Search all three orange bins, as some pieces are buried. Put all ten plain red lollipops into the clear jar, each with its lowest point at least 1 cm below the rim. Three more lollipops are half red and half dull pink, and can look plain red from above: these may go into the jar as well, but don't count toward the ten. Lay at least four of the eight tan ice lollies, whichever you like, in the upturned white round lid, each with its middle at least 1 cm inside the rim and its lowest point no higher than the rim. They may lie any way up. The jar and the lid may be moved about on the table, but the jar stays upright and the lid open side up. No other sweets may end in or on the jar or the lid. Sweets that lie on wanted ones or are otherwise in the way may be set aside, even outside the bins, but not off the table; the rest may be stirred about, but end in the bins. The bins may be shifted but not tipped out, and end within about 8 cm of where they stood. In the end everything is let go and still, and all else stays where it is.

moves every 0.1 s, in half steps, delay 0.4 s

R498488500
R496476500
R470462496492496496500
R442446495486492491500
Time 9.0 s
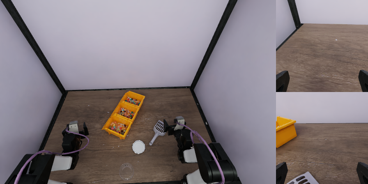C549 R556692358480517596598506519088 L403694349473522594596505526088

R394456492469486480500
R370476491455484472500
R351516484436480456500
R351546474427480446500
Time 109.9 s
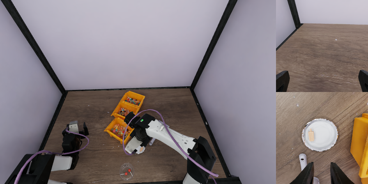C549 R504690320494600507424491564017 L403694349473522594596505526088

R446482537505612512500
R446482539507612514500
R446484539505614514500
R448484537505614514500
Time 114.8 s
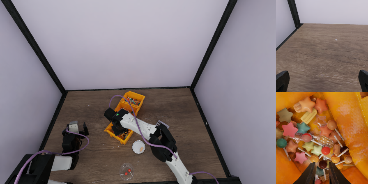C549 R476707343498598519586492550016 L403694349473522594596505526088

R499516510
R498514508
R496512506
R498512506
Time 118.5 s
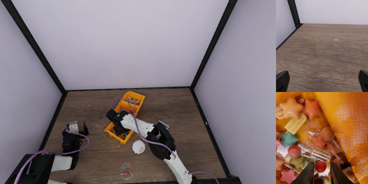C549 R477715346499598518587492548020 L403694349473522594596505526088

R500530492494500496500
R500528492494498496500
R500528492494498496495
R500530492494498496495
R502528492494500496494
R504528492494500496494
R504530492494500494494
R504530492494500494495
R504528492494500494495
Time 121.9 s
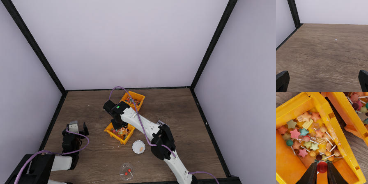C549 R476693346498598519588493547012 L403694349473522594596505526088

R506450316485446511500
R502460314485446515500
R504474316485448513500
R505490334487460511500
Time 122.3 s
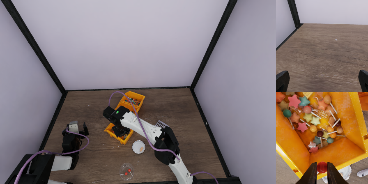C549 R482694328504599511582490557012 L403694349473522594596505526088

R504496352489470511500
R500496392493482512500
R498492422495494512500
R492484456497500512500
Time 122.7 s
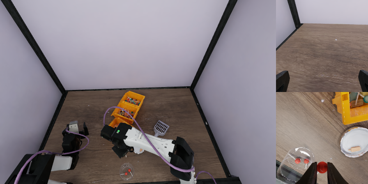C549 R485692300501600504565496576012 L403694349473522594596505526088

R493480476497502512500
R495478486497502510500
R497478486497500510500
R499478486498500508500
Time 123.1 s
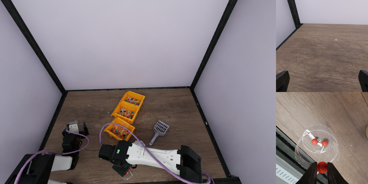C549 R486694287500600502559498581012 L403694349473522594596505526088

R499478486498498508500
R499476486496498508500
R499476486498498508500
R499476486498498508500
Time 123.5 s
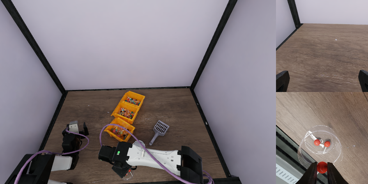C549 R485695287499600503560498580012 L403694349473522594596505526088

R499476486498498508500
R501476486498498508500
R501476486498498508500
R501476486498498508500
R501478486498498508500
R501478486498498506500
R499480488498498506500
R499484488
R499486488
R499486488
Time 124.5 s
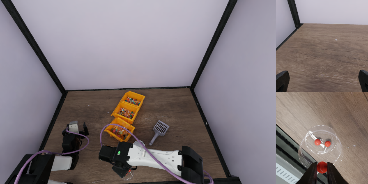C549 R485693286498600502560499580012 L403694349473522594596505526088

R499486488
R499486488
R499486488
R499486490
R500488494
R500492498
R502496498
hold
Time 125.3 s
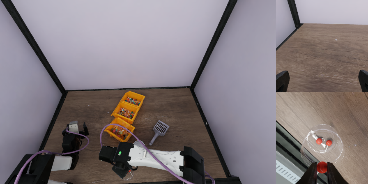C549 R485693285497600502559501580012 L403694349473522594596505526088

hold
R502504502
R500512506
R500538508
R499564510
R499590510
R493598510
R485586511
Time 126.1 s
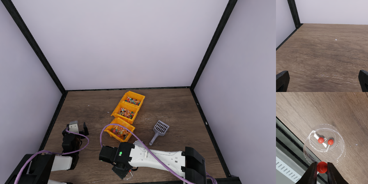C549 R485693285496600501559501580012 L403694349473522594596505526088

R483574511
R483550513
R487534511
R491524510500500500514
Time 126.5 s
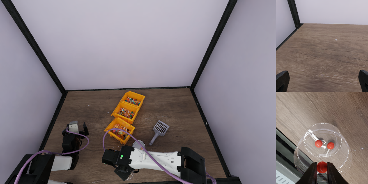C549 R487704284497600501559501580012 L403694349473522594596505526088

R498522508498500498512
R502522508498500496509
R504522508
R504522508
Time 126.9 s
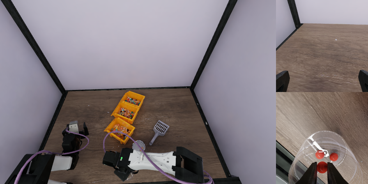C549 R485707285494600502559502580015 L403694349473522594596505526088

R504522508
R504522508
R504520508
R502514504
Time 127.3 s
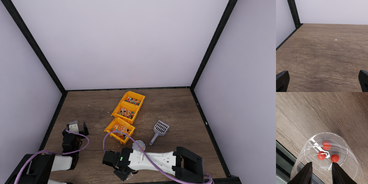C549 R485707285494600501559503580024 L403694349473522594596505526088

R502508502
hold
R502488500
R502474500
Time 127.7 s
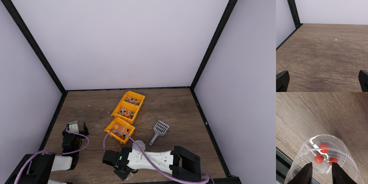C549 R485710286496600501560502580024 L403694349473522594596505526088

R502436500
R500398500
R496374506
R502368508502500502500
R520398533506512498527
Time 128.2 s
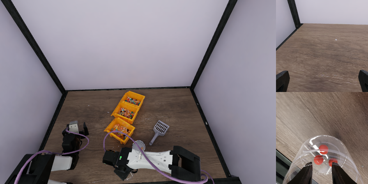C549 R485709286497600501560501580024 L403694349473522594596505526088

R535426560508524492527
R546456609517542491518
R550470649525556489500
R548478677535566490500
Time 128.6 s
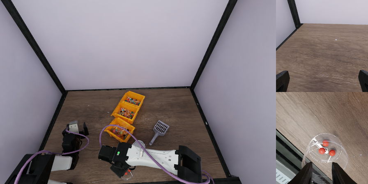C549 R482694288494600501561502579033 L403694349473522594596505526088

R546486689539570488500
R544490693541570490500
R541486695544570492500
R541482697548568497500
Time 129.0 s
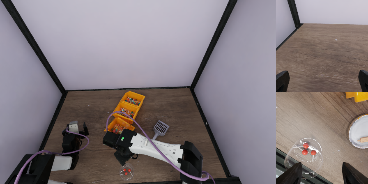C549 R488690306498600508578496563050 L403694349473522594596505526088

R539478700552568499500
R537478702554566503500
R537476704556564505500
R539476704558564507500
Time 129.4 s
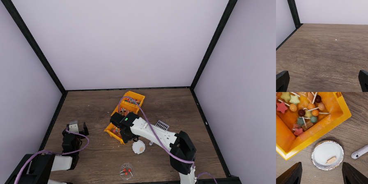C549 R495692334509597522594484532050 L403694349473522594596505526088

R539474704560562509500
R538472692559558511500
R536470680555556511500
R530468640548544509500
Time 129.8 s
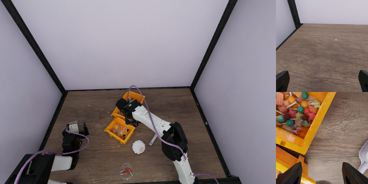C549 R500693363516592537599483498050 L403694349473522594596505526088

R522466605540536506500
R521480555526522501500
R514484535518516499500
R515506527514510497500
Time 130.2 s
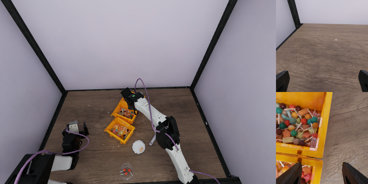C549 R504694391522583552595494470050 L403694349473522594596505526088

R518524529512510497500
R520536533512508497500
R520542533510508497500
R516530533512506497500
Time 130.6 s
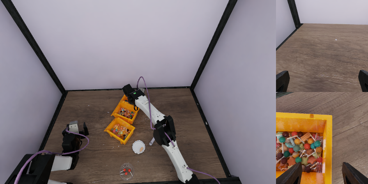C549 R505695396524580555593497464050 L403694349473522594596505526088

R510520529512504497500
R507508520510504497500
R505500516508502494500
R505498510506502494500
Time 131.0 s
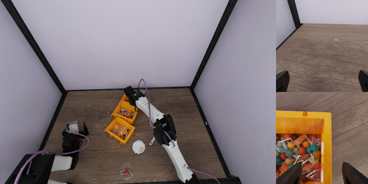C549 R507703399525580555592497462050 L403694349473522594596505526088

R508496508506502494500
R508496508506502494500
R508496508506502494500
R508496506504502492500
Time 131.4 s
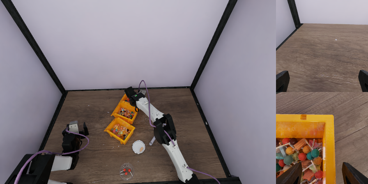C549 R507704401524579556592499461050 L403694349473522594596505526088

R508496506504502492500
R508494504504502492500
R508494504504502492500
R508494504504502492500
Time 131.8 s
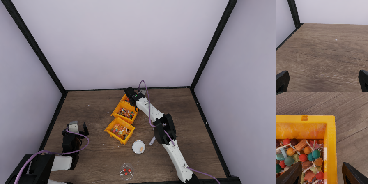C549 R507704401524579557592500461050 L403694349473522594596505526088

R508494504504502492500
R508494504504502492500
R508496504504502494500
R506496504504502494500
R504496504
R502496504
R500496502
R500496502
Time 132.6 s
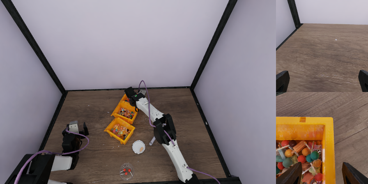C549 R508704401526578557592498460050 L403694349473522594596505526088

R500496502
R498496502
R498496502
R498496502
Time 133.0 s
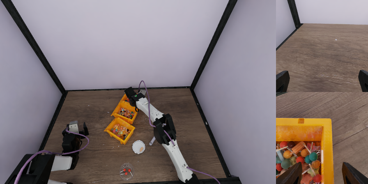C549 R509704401527577557592498460050 L403694349473522594596505526088

R498496502
R498496502
R498496502502500500493
R498496502502500500493
R498496502502500500486
R498496502502500500486
R498496502502500500486
R498496502502500500486
R498496502502500500486
R498496502502500500486
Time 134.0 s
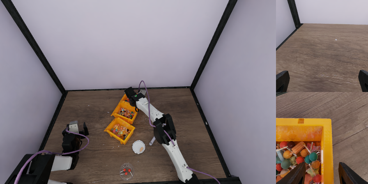C549 R509704401527577557592498460034 L403694349473522594596505526088

R498496502502500500488
R498496502502500500490
R498498502500500502492
R498498502500500500495
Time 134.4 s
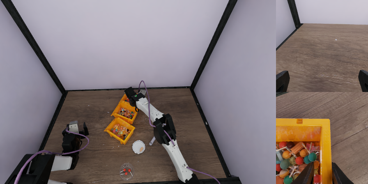C549 R509704401528577557592497460015 L403694349473522594596505526088

R498498500500500500495
R498496500
R500494500
R508490498
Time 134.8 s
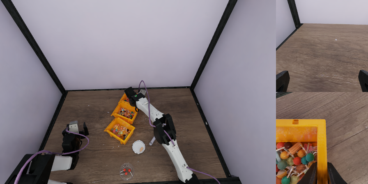C549 R509704402528577558592497460010 L403694349473522594596505526088

R512488499
R524486495500504500490
R536482492
R557482487498508500490
R575482484496512500490
R589482483496514498490
R595484481496516496490
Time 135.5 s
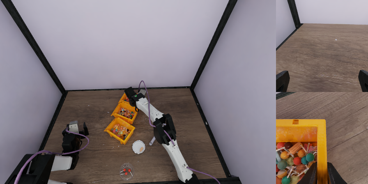C549 R509704402527576559592499460010 L403694349473522594596505526088

R599484477496516496490
R601484476496516496490
R610484474494516496490
R616484474494516496490
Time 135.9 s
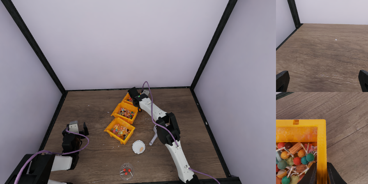C549 R517704401529576558589501455010 L403694349473522594596505526088

R618484472494518496490
R618484470496518496490
R616484470496518496490
R614484468496516496490
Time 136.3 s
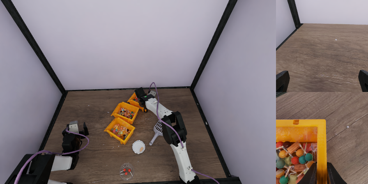C549 R530704399533577555585500448010 L403694349473522594596505526088

R614484470496518496490
R614484470496518498490
R612486468496518498490
R610486466496518498490
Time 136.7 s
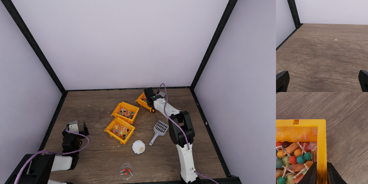C549 R545704397538576552580500440010 L403694349473522594596505526088

R600486457496520498490
R593486449496522498490
R578486432496528498490
R569486418494534498490
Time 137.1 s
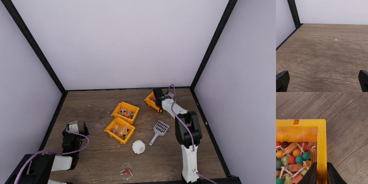C549 R561703395544576548574500433010 L403694349473522594596505526088

R560486401494542498490
R554486387494548498490
R551488375496554498490
R549486368496558498490
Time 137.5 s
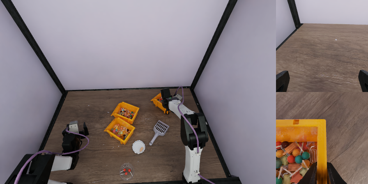C549 R571703390547576544568500427010 L403694349473522594596505526088

R547486368496560498490
R545486368496560498490
R543486366496562498490
R543484364494564498490
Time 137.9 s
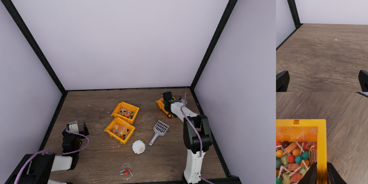C549 R577703377555577533551500414010 L403694349473522594596505526088

R543484364494564498490
R541486366494562496490
R537488376494556496490
R532490388494550496490
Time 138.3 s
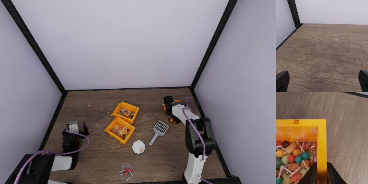C549 R581704363561577518527501404010 L403694349473522594596505526088

R525492407492540498490
R522492421492532498490
R515492437492522500490
R511494449490516499490
